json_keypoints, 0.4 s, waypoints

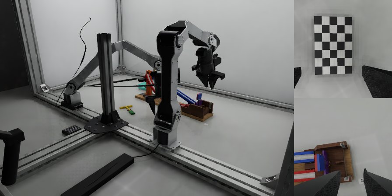R 352 -299 181, 38 -4 -92, -22 -97 -5, 30. L 231 -118 39, -10 -17 -98, -86 50 0, 78. Camera -594 -693 500, 72 59 -36, 63 -78 0
{"right": {"points": [306.4, -293.7, 291.8, 357.4, -274.6, 182.0, 346.4, -322.9, 179.7]}, "left": {"points": [242.9, -97.3, 157.0, 188.5, -93.2, 39.4, 273.3, -142.7, 39.4]}}

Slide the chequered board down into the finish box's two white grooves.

{"right": {"points": [306.3, -293.6, 291.8, 357.4, -274.3, 182.1, 346.3, -323.2, 179.8]}, "left": {"points": [239.7, -100.7, 132.7, 186.5, -95.4, 14.8, 270.5, -144.2, 14.7]}}
